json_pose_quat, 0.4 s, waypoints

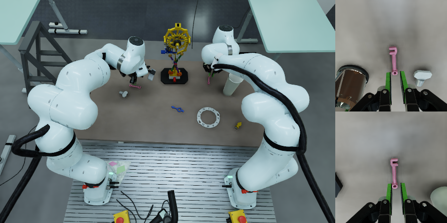R 622 -244 65, -4 0 -100, -11 -99 1, 19. L 548 244 65, 2 17 -98, -99 17 1, 20. Camera -143 27 1050, 44 0 -90, 3 -100 1
{"right": {"position": [0.622, -0.244, 0.065], "rotation": [0.003, 0.998, -0.056, -0.022], "gripper": 0.019}, "left": {"position": [0.548, 0.244, 0.065], "rotation": [0.066, -0.643, 0.760, 0.059], "gripper": 0.020}}

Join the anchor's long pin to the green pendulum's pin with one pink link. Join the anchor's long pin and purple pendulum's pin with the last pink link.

{"right": {"position": [0.620, -0.240, 0.062], "rotation": [0.000, 0.998, -0.054, -0.020]}}
